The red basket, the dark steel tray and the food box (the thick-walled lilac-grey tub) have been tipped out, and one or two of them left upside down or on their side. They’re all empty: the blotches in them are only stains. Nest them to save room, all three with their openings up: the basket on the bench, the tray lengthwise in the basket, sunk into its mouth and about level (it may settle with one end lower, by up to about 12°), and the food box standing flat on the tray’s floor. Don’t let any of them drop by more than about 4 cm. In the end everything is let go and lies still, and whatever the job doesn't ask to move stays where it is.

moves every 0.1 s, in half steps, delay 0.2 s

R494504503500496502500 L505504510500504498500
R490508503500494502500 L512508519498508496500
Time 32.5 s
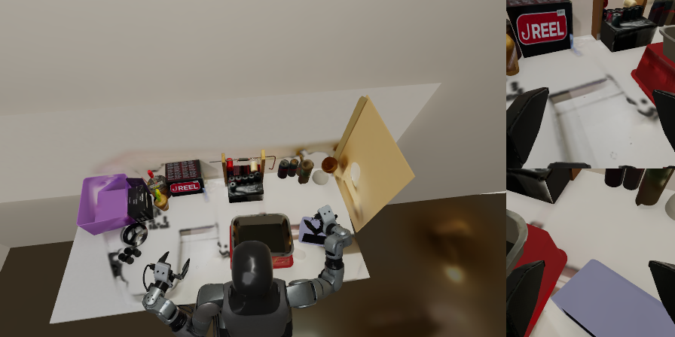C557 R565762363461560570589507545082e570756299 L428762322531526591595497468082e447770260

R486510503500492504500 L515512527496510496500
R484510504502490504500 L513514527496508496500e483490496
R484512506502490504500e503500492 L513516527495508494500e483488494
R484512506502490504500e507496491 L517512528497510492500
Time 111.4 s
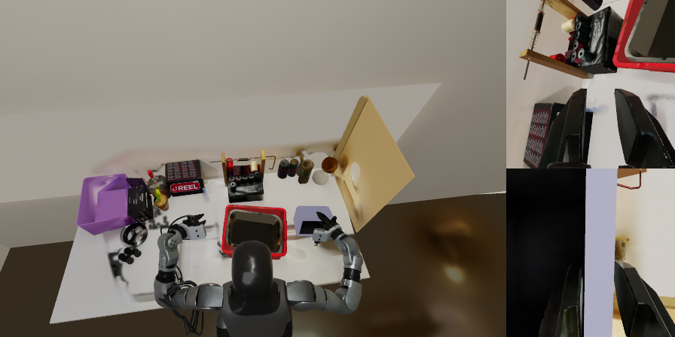C557 R565757366451540577508414550021e578747285 L451747355557548567520571433021e424754288

R439492516453490517490
R433494511453490515490
R426500506451492511490
R422502502451494511490
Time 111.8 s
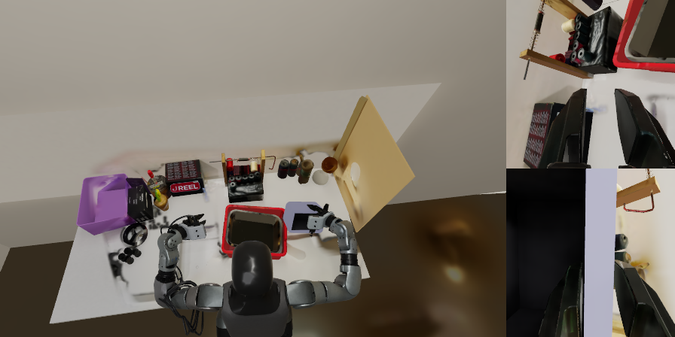C557 R554753371441552562511429570021e579741295 L451747355557548567520571433021e424754288

R421510496450496507490
R421514492450498505490
R447516493464498504490
R447518491464500502490
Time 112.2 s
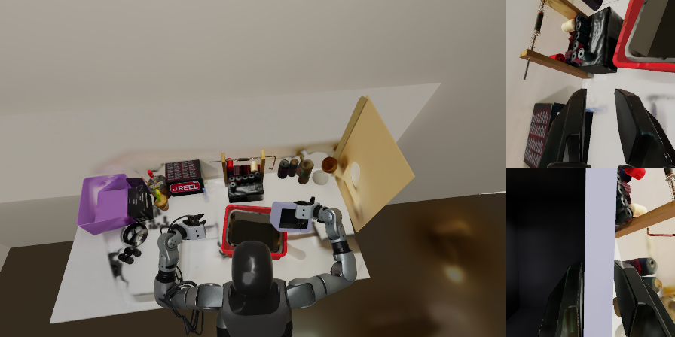C557 R541751372436561546511447584021e577738304 L451747355557548567520571433021e424754288

R439520490462500498490
R443512492470500499490
R445522490467500495490
R438526488463500494490
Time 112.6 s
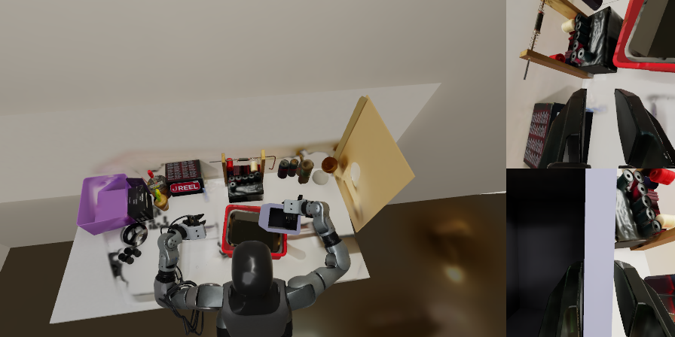C557 R528753371434569531510468594021e571736313 L451747355557548567520571433021e424754288

R443518492469500495490
R453528493469504491490
R453528495471502491490
R451524495473500491490
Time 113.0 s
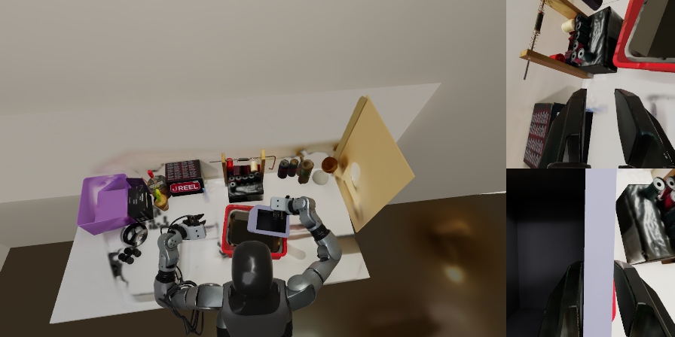C557 R518757369435574517510486599021e565735321 L451747355557548567520571433021e424754288

R474518499481502492490e474480523
R480514500485502491490e478480518
R476512497485500493490
R471512495485498495490
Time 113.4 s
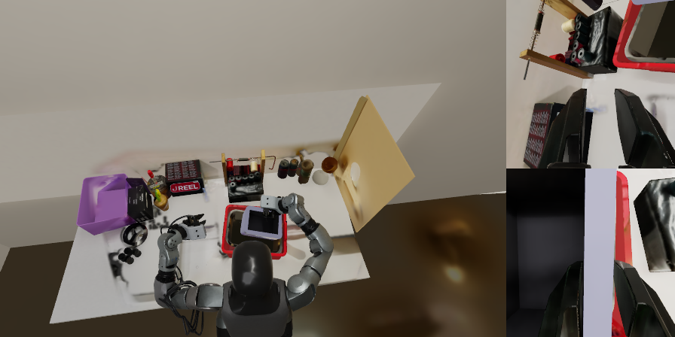C557 R511761369438578508509497600021e559734325 L451747355557548567520571433021e424754288

R480508498489498495490
R482504498492498497490
R484502500494498497490
R484502500494500497490
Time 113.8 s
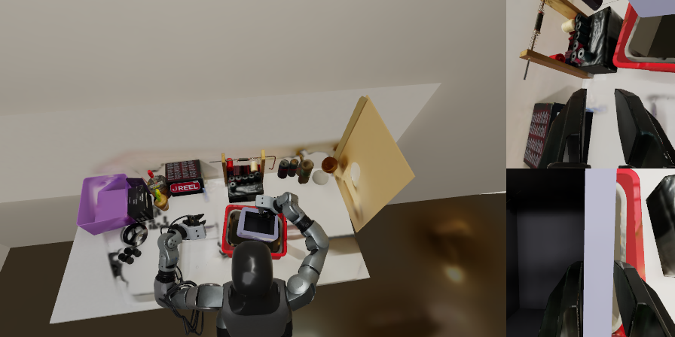C557 R507764368440580501509505599021e555733328 L451747355557548567520571433021e424754288

R484500500493500495490e481480510
R484500500493498495490e483478510
R490498499
R494498501
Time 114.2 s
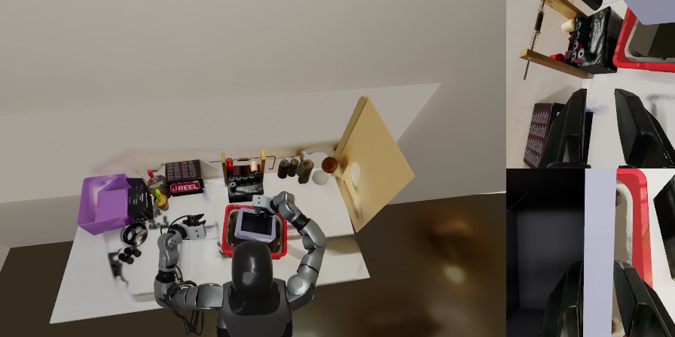C557 R505765367442581499510509599021e553732329 L451747355557548567520571433021e424754288

R496494500
R494492503
R494492503
R494492503
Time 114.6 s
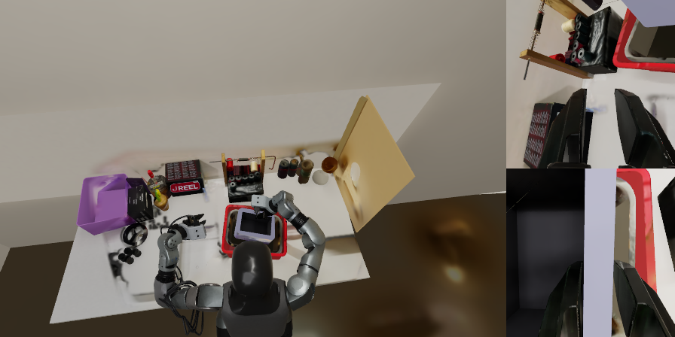C557 R504766367442582497510511599021e552731329 L451747355557548567520571433021e424754288

R498494500
R498496500
hold
hold
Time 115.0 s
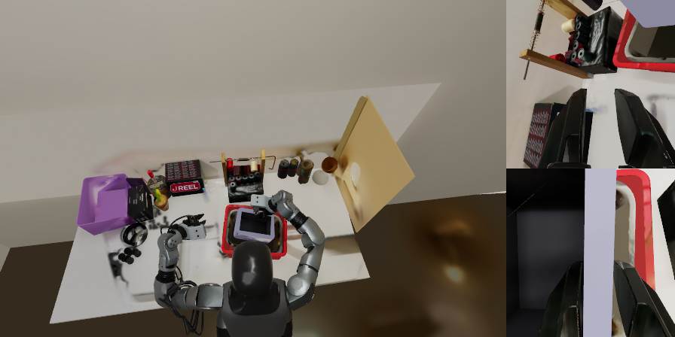C557 R504765367442582496509511599021e552730330 L451747355557548567520571433021e424754288

hold
hold
R501522508
R500544518502498500490
R500562520
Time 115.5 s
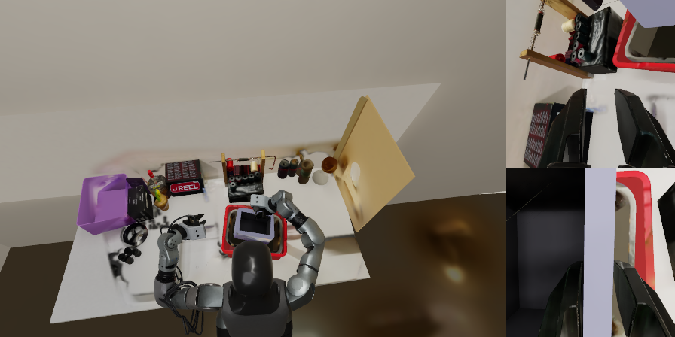C557 R503765367442581496508511599021e551731330 L451747355557548567520571433021e424754288

R504568516504498498490
R505546508
R505540506
R504540504502498500490
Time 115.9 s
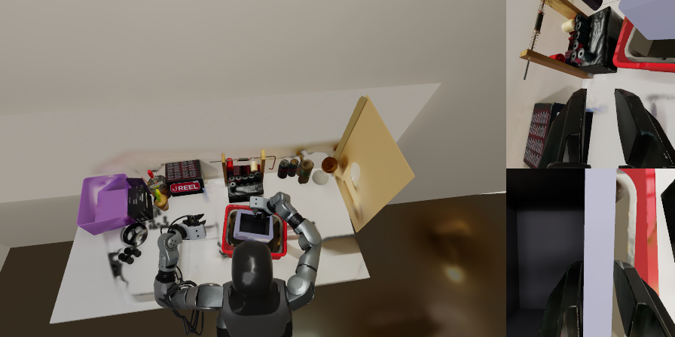C557 R503775370443582496507509599021e550735330 L451747355557548567520571433021e424754288

R502544502
R502530500
R502526500
R502526500
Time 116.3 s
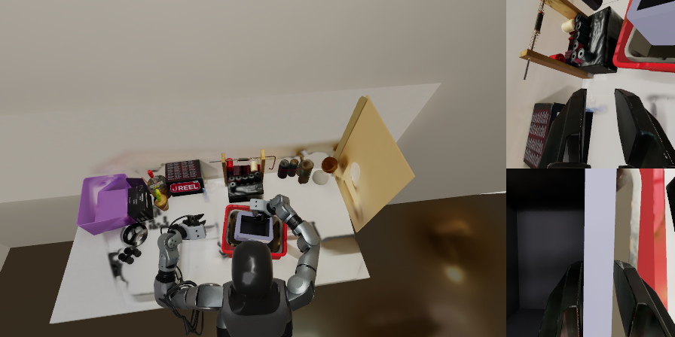C557 R503780370443582497506508599021e549738329 L451747355557548567520571433021e424754288

R502526500
R502524498
R502520498500498498490
R502520498
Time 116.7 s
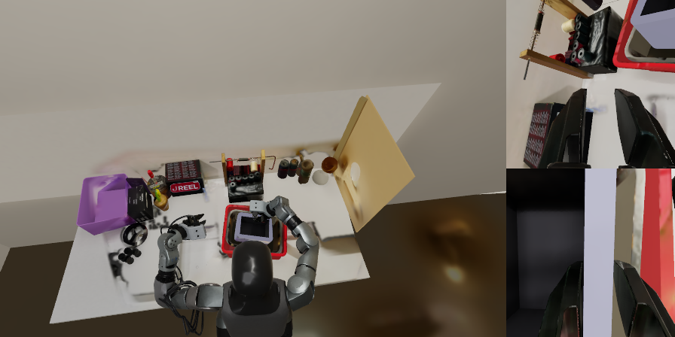C557 R503784371443582497506508599021e548740329 L451747355557548567520571433021e424754288

R502520498
R502518498
R502514498
R502510496
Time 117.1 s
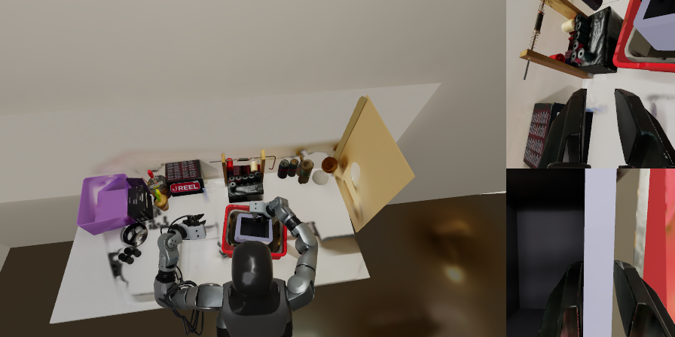C557 R503786371443582497505508600021e547741329 L451747355557548567520571433021e424754288

R502508496
R502506496
R502506496
R502506496
R500504496
hold
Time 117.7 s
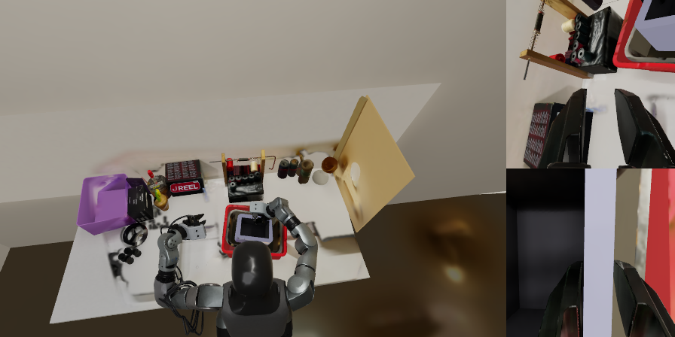C557 R503787371443582496506508599021e547741329 L451747355557548567520571433021e424754288

hold
hold
hold
R502504500
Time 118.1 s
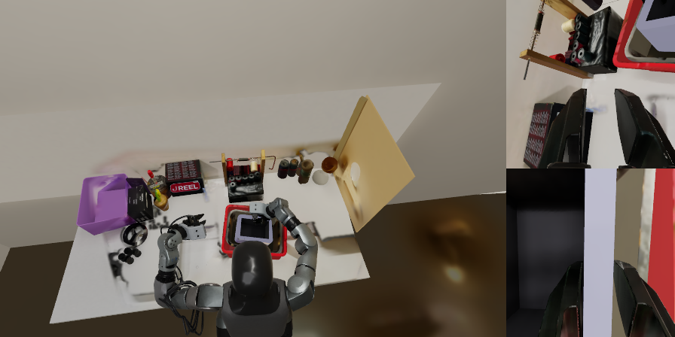C557 R503788370443582496505508600021e547741329 L451747355557548567520571433021e424754288

R502506500
R500504500500500500516
R500502502500500500516
R500502502500502500513
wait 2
